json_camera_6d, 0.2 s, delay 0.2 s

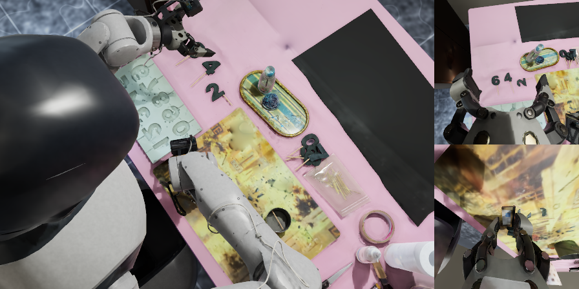R -54 120 1195, -2 25 97, 98 -18 6, 29. L -37 -280 1087, 73 -22 64, 46 86 -23, 121. Camera 1206, 0 -25 -97
{"right": {"position": [-0.054, 0.120, 1.195], "rotation": [-0.194, -0.951, 0.239, 0.981, -0.185, 0.062], "gripper": 0.029}, "left": {"position": [-0.037, -0.280, 1.087], "rotation": [0.502, -0.461, -0.732, 0.460, 0.859, -0.226], "gripper": 0.121}}

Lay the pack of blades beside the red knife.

{"right": {"position": [-0.052, 0.120, 1.199], "rotation": [-0.198, -0.951, 0.238, 0.980, -0.191, 0.052], "gripper": 0.012}, "left": {"position": [-0.037, -0.280, 1.087], "rotation": [0.502, -0.461, -0.732, 0.460, 0.859, -0.226], "gripper": 0.121}}
